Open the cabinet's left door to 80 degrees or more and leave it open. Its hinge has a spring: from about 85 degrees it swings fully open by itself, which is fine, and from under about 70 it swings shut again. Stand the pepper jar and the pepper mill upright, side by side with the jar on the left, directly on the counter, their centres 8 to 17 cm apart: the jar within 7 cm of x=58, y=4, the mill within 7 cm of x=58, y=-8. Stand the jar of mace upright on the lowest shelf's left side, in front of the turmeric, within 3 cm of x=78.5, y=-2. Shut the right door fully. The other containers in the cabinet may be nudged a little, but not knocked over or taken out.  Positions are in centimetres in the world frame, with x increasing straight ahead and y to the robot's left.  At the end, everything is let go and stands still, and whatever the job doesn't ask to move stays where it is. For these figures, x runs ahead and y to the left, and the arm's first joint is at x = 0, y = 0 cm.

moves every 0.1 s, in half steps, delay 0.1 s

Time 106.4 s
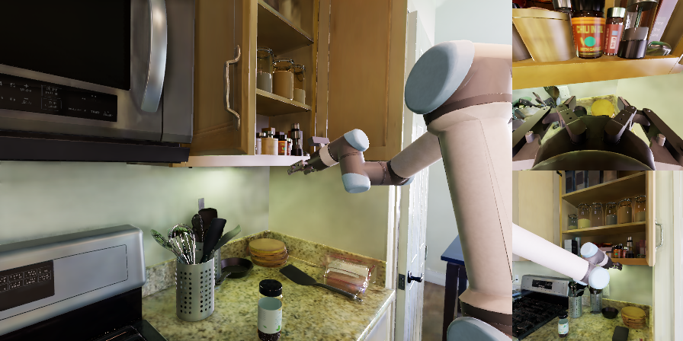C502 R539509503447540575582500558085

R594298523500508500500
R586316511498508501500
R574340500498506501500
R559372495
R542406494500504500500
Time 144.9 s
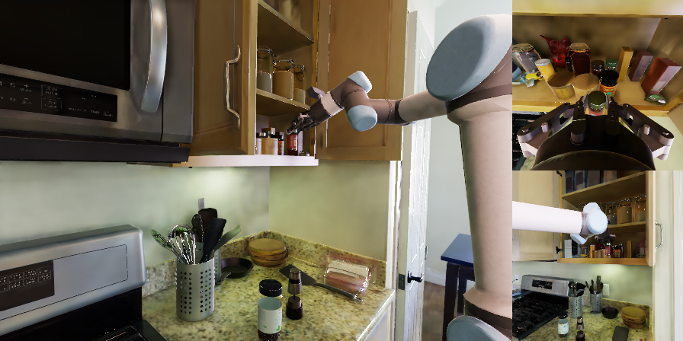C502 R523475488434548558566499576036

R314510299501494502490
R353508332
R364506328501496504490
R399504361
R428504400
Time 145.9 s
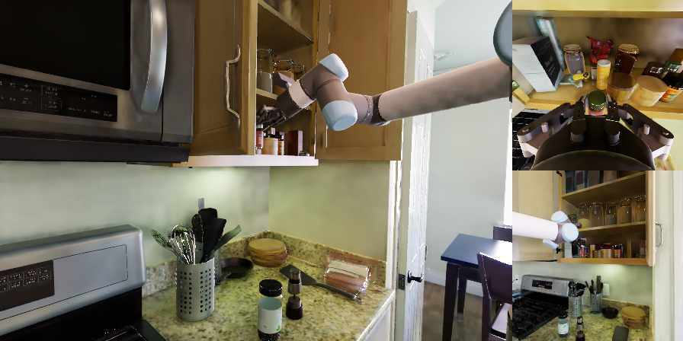C502 R495476455432547556563500577036

R497502497
hold
hold
hold
hold
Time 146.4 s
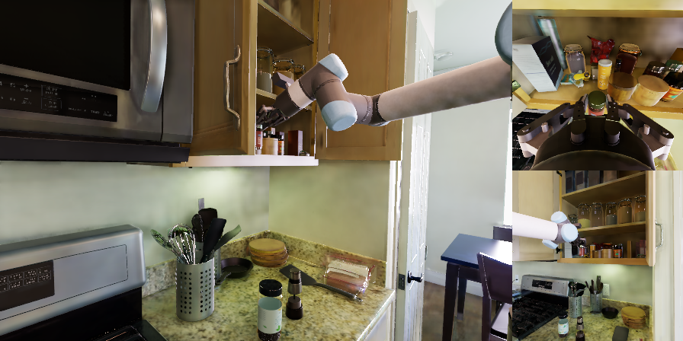C502 R495476454432547556563500577036

hold
R492500509
R484500516
R475500521
R471502527
R465502529
R464502531
R464502531
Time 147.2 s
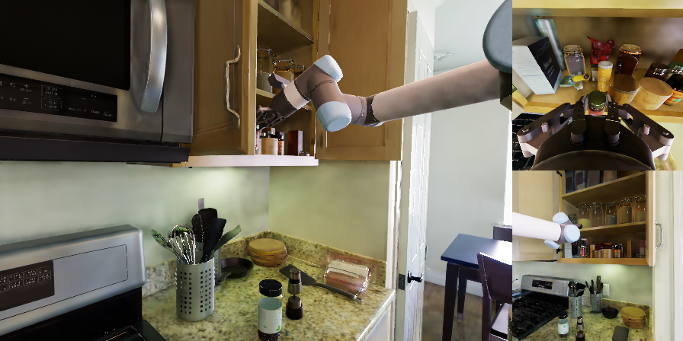C502 R492476457432547556563500577036

R464502531
R464502531
R464502531
R470502525
R472502524
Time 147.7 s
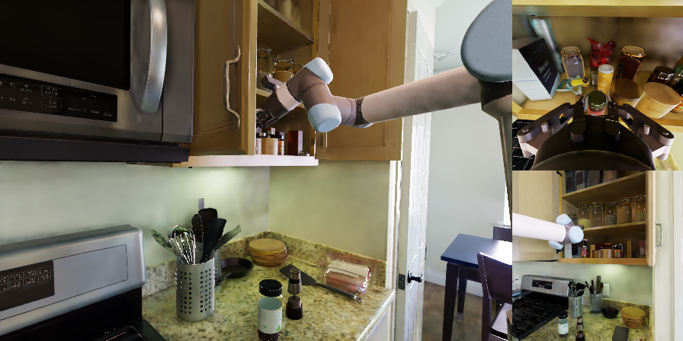C502 R487476461432547556563500577036

R474504523
R475504521
R477504520
R477504520
R479504520
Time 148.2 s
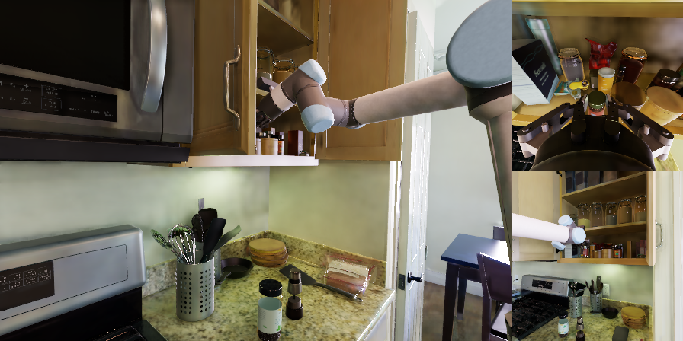C502 R483476464432547556563500577036

R480504517
R482504516
R484506514
R484506514
R485506513
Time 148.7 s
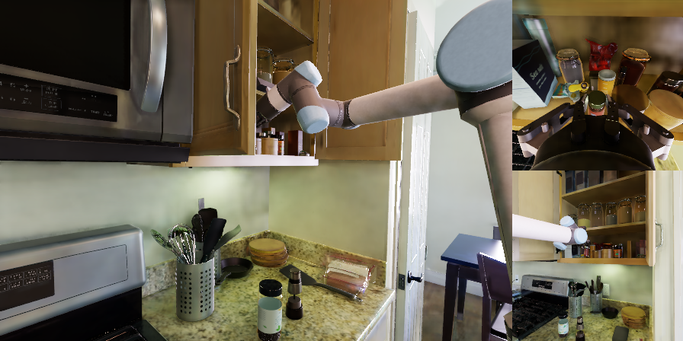C502 R480476466432547556563500577036

R487506513
R487506513
R489506510
R492508509
R494510506
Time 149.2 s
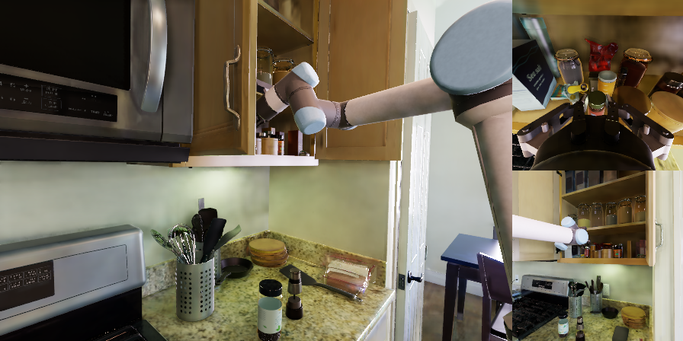C502 R479477467432547556563500577036

R496510506
R496510506
R496512506
R495514504
R495514504
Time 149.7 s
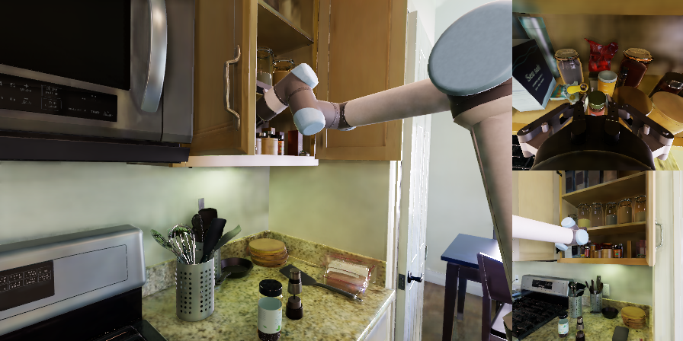C502 R479477468432547556563500577036

R495516504
R496516506
R496516506
R496516506
R497514503
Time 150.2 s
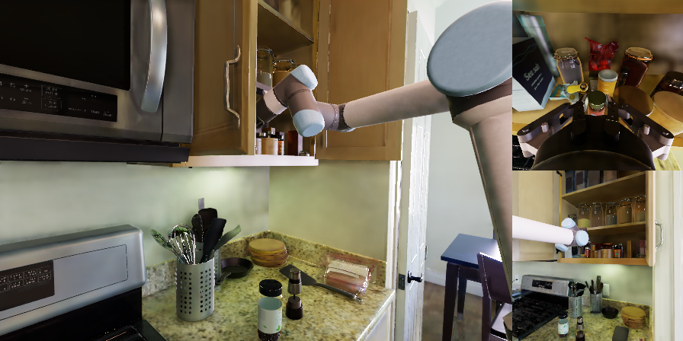C502 R478478468432546556563500577036

R497512503
R497510503
R497510503
R497510503
R499508503
R499506503
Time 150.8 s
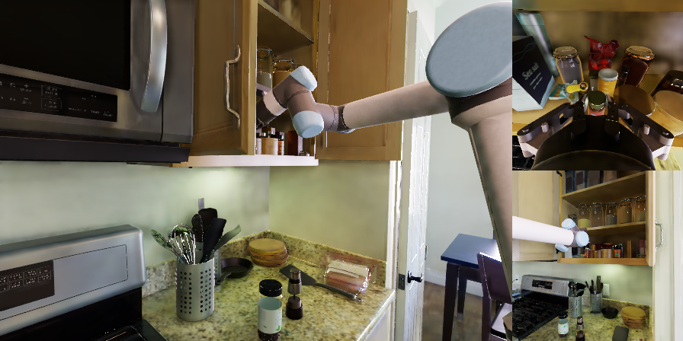C502 R478479468432547556563500577036

hold
hold
hold
hold
hold
R502498499500498500522
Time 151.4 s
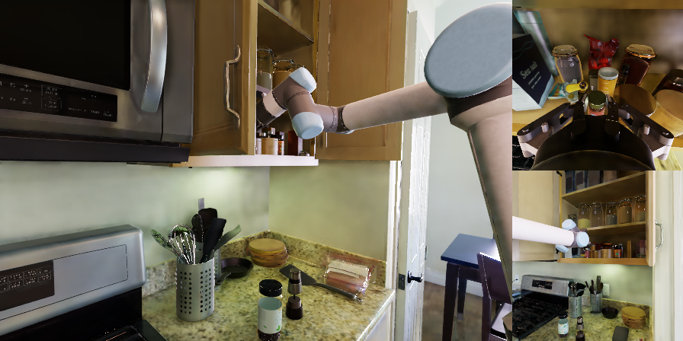C502 R478480468432547556563500577036

R502498499500498500522
R500498500500498500522
R502498499500500500522
R503498501500500500516
hold
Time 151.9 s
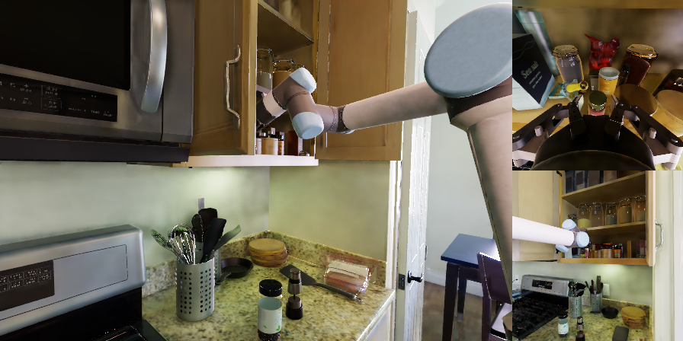C502 R478480468431547555563500578057

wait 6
R504488494
R511480490
R516472484
R521468482
R523466480
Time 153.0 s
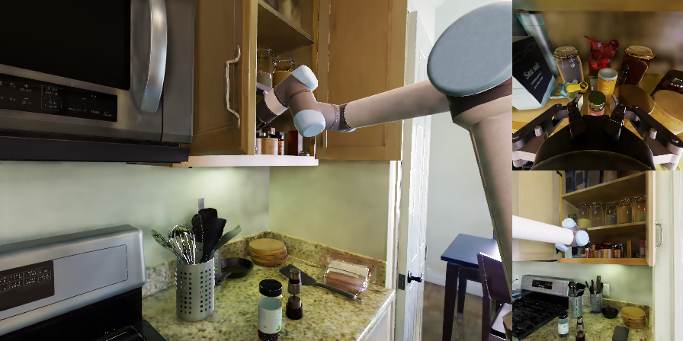C502 R479478467431547555563500578058

R525468479
R525468479
R525470479
R525470479
R525470479
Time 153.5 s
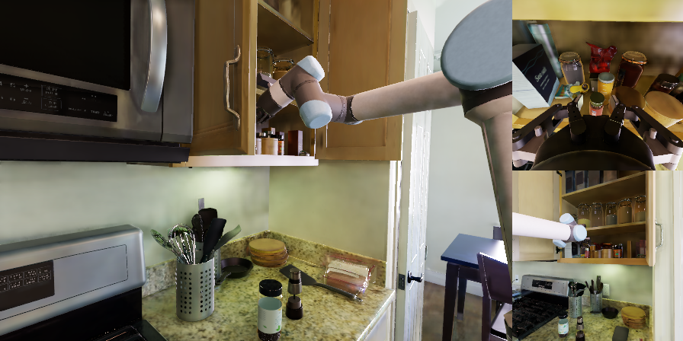C502 R482472465431547556563500578058

R518480485
R513488489
R506496494
R503500497
R501504497
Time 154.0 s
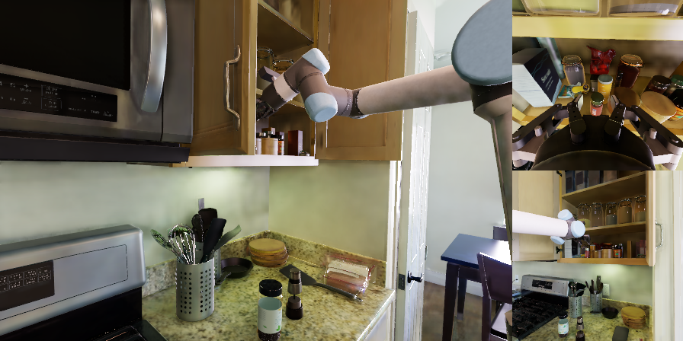C502 R485469462431547556563500578058

R500504500
R500504500
R500504500
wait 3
R516498509500502500500
R558490533500510500500
R622478567501520502500
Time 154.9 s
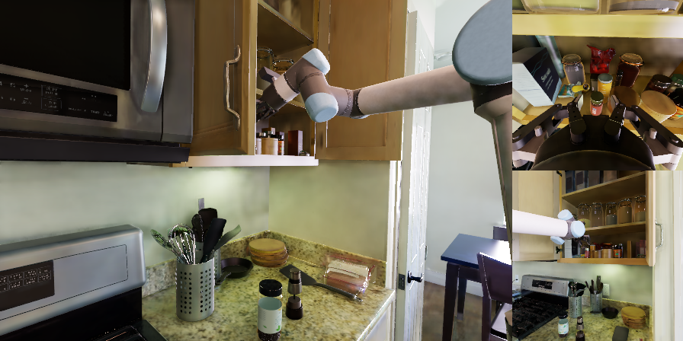C502 R486469463432547556563500578058

R702466599501534502500
R781456621503546501500
R740462599503540501500
R792458596503548501500
R718468566503536501500
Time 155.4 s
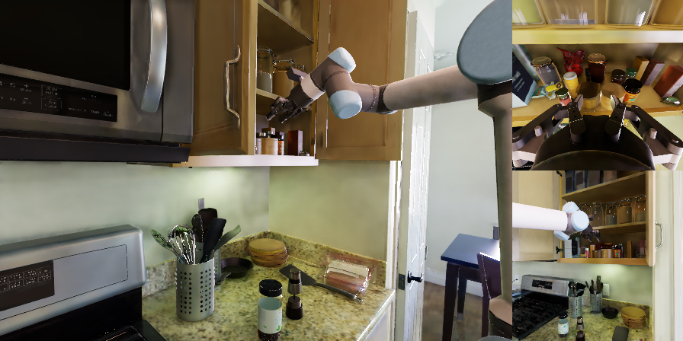C502 R518464478443546568576500564058

R777462563503544501500
R713472543503534501500
R776466536503544501500
R712474522503534501500
R769470511503546501500
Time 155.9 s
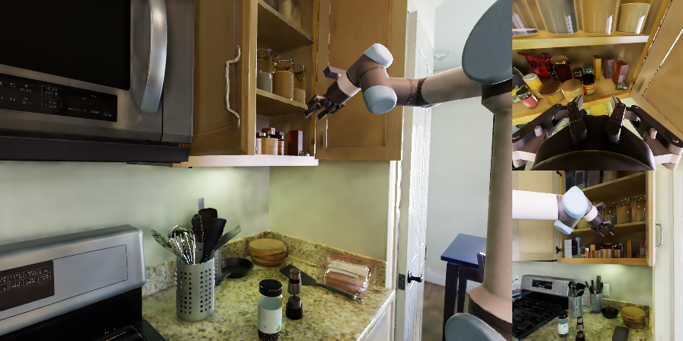C502 R552460486456545578587500549058

R706476503503536501500
R754474489503544501500
R781472469503550501500
R730478469503542501500
R738478454503544501500
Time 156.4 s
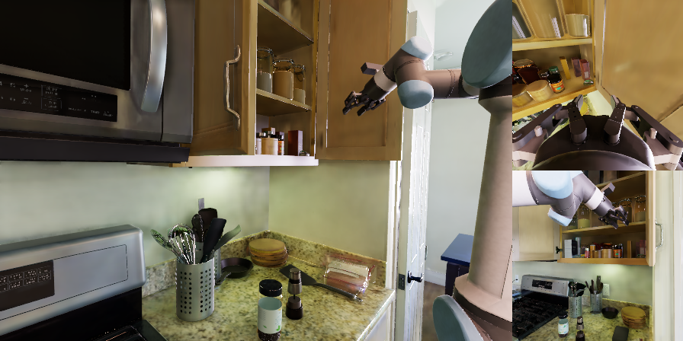C502 R594455485477544587597500526058

R722480445503542501500
R702484441502540499500
R662488448502532499500
R607492462502522499500
R564496476500514500500
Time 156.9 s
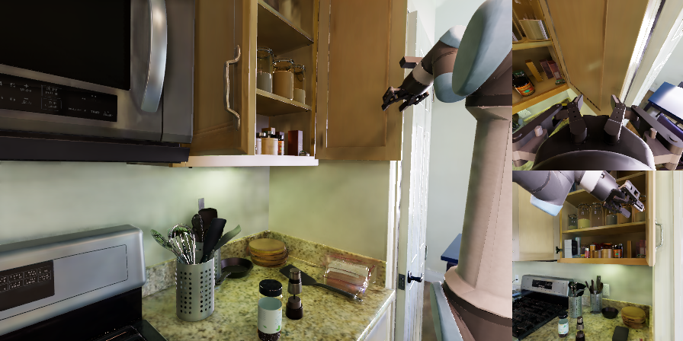C502 R621453478493543590600500508058

R532498489500506500500
R515498495
R506498498
hold
hold
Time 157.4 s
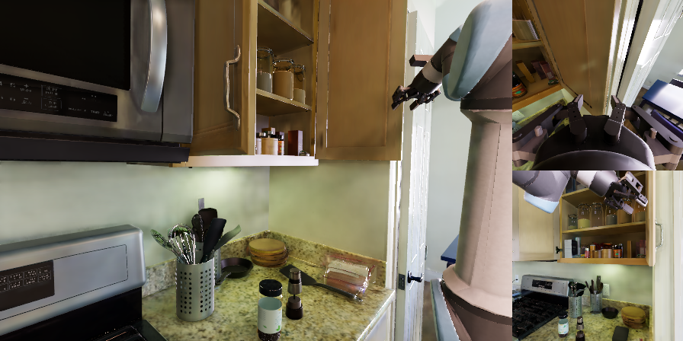C502 R627452476496543590600500504058

hold
hold
R498498513500500500527
R498498524500500500527
R498498537500500500527
R496500544500500500526
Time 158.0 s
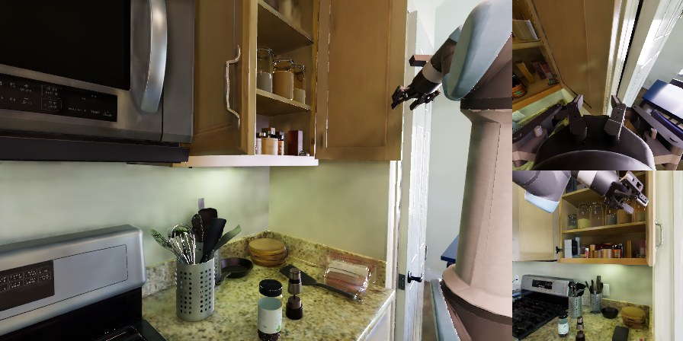C502 R627452477496543590600500504073

R495502548500500500512
R494502551
R494502553
R494502553
R490502552
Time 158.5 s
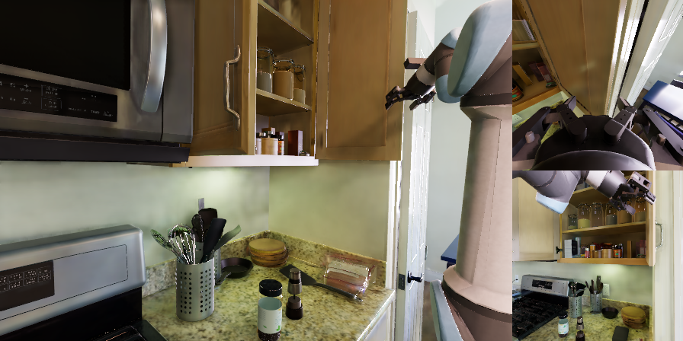C502 R627452483497543590600500504085

R487502551
R484502552
R486502545
R479502526
R473502507
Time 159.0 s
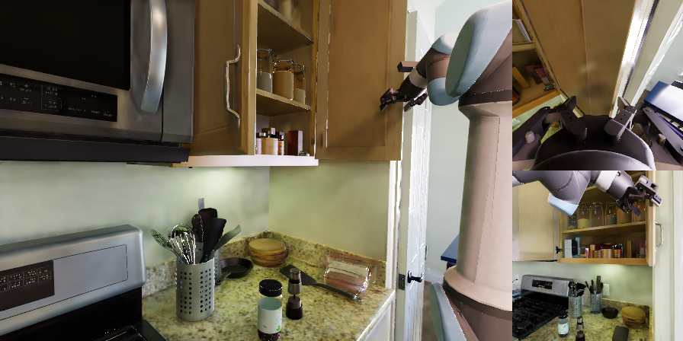C502 R625452490497543590600500504085

R467502490500498500500
R466502480
R461502473
R460502469501496502500
R461502465
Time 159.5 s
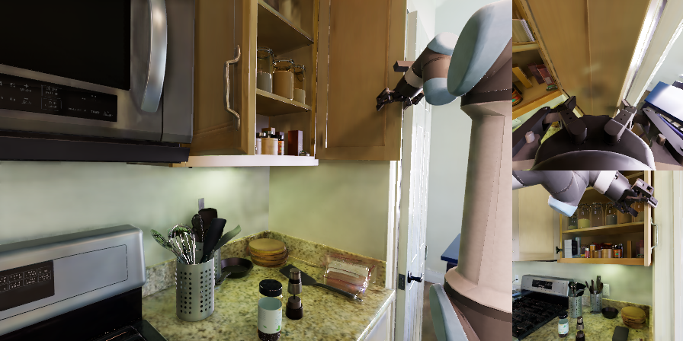C502 R621452489496543590600500504085

R461504465501496502500
R461504465
R459504465500494500500
R459504465
R459504465
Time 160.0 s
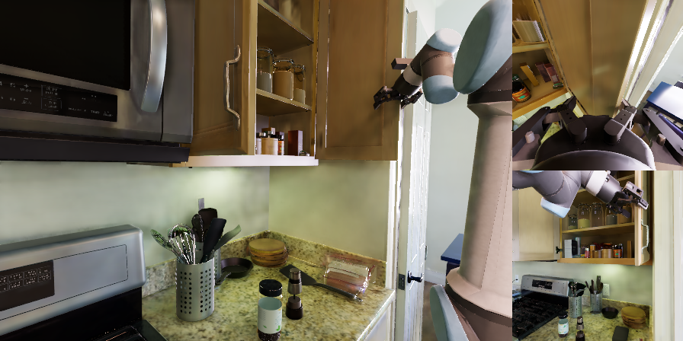C502 R616452484495542590600500506085

R459504465
R459504467500496500500
R459504467
R459504467
R458504468498496501500
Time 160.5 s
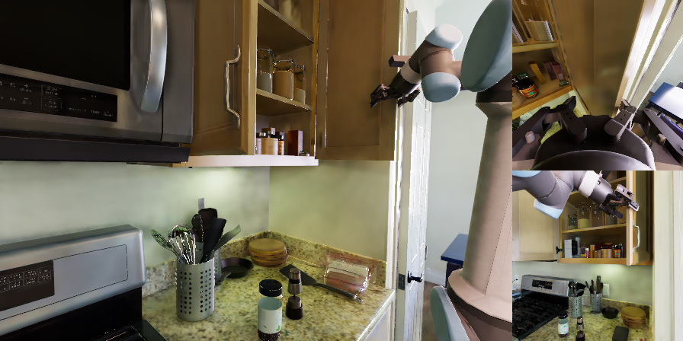C502 R610452479493542590600499508085

R458504468
R458504468498496501500
R458504470
R456504470501496502500
R457504472
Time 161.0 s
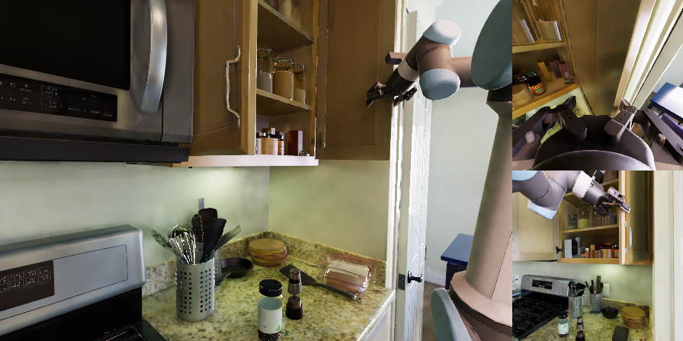C502 R604452474491542590600500510085

R455504473501496502500
R455504473
R456504475500496500500
R454504475
R454504475500496500500
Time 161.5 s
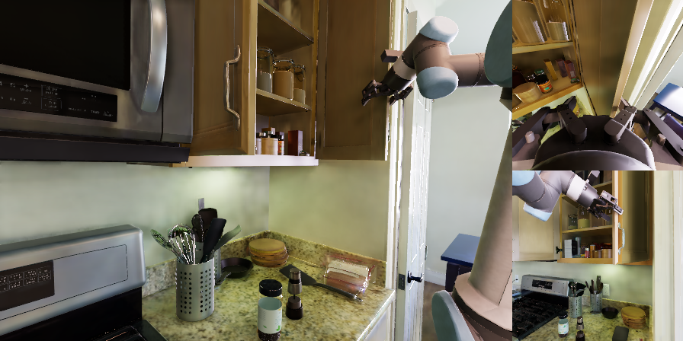C502 R598452470490542590599500512085

R454504475
R453504478498496501500
R453504478
R453504478498496501500
R453504478
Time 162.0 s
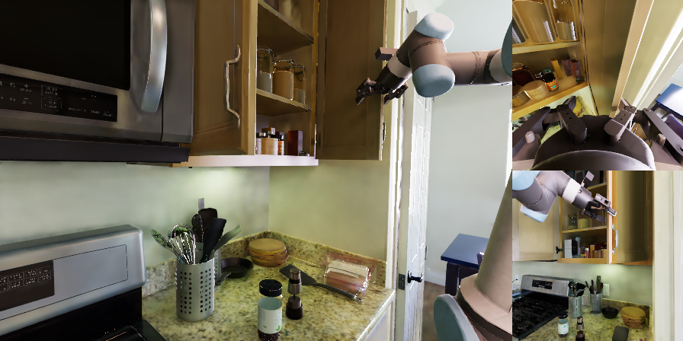C502 R592452467488542590599500513085

R451504480500496500500
R451504480
R449504481500496500500
R452504482
R450504483500496500500
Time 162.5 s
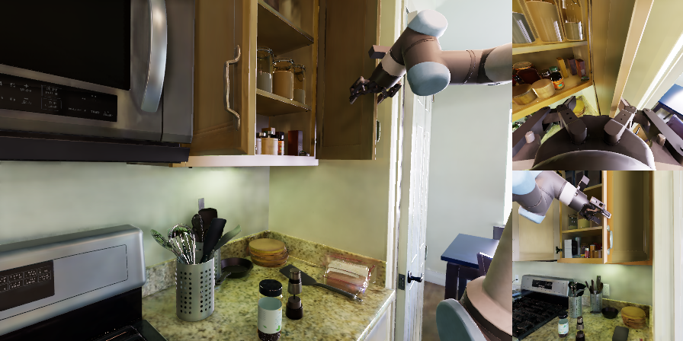C502 R585452464487542590599500515085

R450504483
R450504483500496500500
R451504485
R451504485499496503500
R449504487499496503500
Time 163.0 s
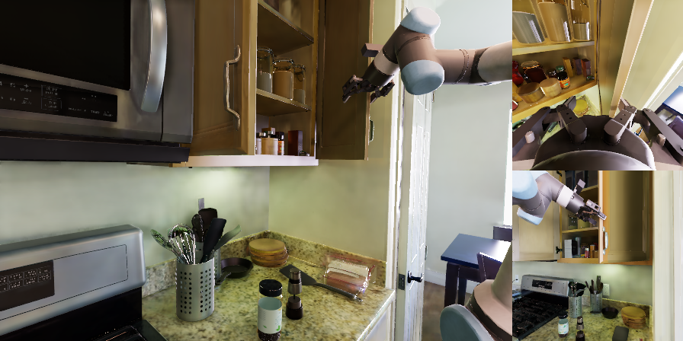C502 R577452461485542589599499517085

R449504487
R450504489500496500500
R448502490
R448502490500496500500
R449502492
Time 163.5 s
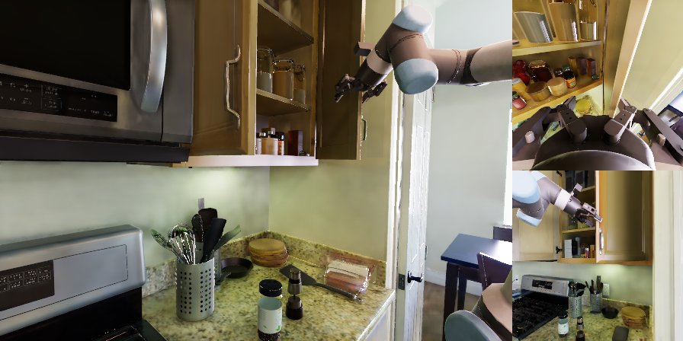C502 R571452459483542589598500518085

R449502492500496500500
R449502492500496500500
R449500494500494500500
R447500494
R447500494
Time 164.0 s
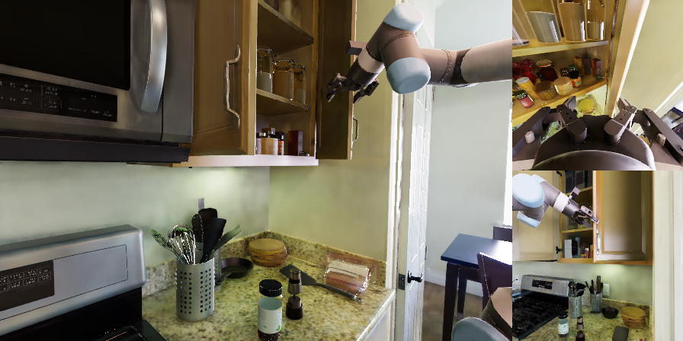C502 R563452457481542589598499521085

R448500496
R446502497501496502500
R447502499
R447502499501496502500
R448502501
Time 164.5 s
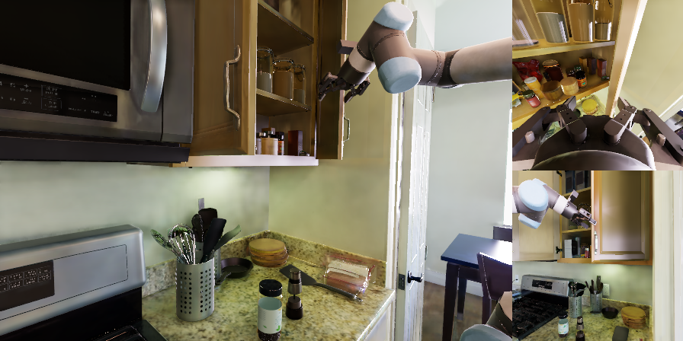C502 R556452457480542588597500522085

R446500501500496500500
R446500503
R446500503500496500500
R447500505
R448502507500494500500
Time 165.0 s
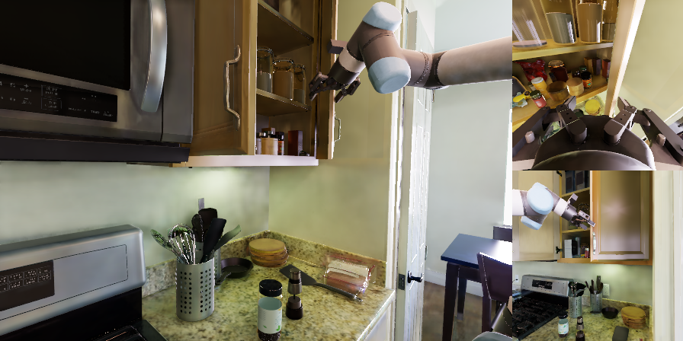C502 R548452457478542588597500524085

R446502508
R448502507
R446502510
R447502511500496500500
R447502511
